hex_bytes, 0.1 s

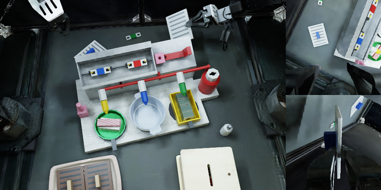R 154 692 609, -85 53 2, -49 -77 -42, 6. L -240 517 456, 15 99 7, 55 -3 -83, 48. Camera 805, -2 91 42, 100 2 0

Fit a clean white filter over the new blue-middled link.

8008008007FC803692FFF8187A48918077E17D13A7
